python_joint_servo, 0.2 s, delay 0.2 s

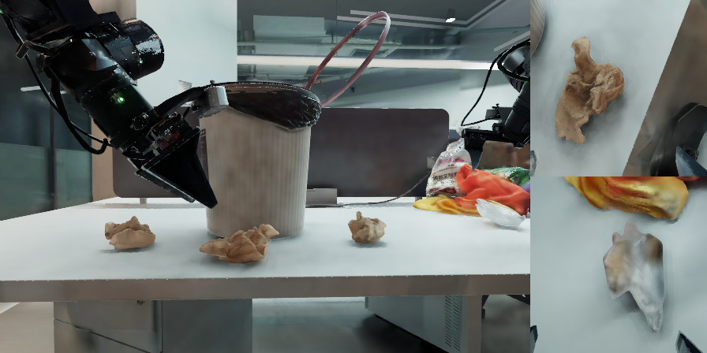R joints -19 115 91 -21 -5 12, 535 -461 121, 66 -15 -73, -40 -90 -17, 87. L joints -27 87 50 -18 22 28, 301 84 91, 29 -58 -77, -87 -49 4, 86. Camera -33 -7 122, 100 2 -2, 2 -100 0
right.servo_j([-0.331, 2.012, 1.591, -0.363, -0.079, 0.209])
right.gripper.move(0.087)
left.servo_j([-0.477, 1.521, 0.881, -0.321, 0.381, 0.482])
left.gripper.move(0.086)

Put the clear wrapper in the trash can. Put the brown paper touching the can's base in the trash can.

right.servo_j([-0.314, 2.056, 1.599, -0.365, -0.001, 0.162])
left.servo_j([-0.470, 1.517, 0.887, -0.305, 0.365, 0.485])
left.gripper.move(0.087)
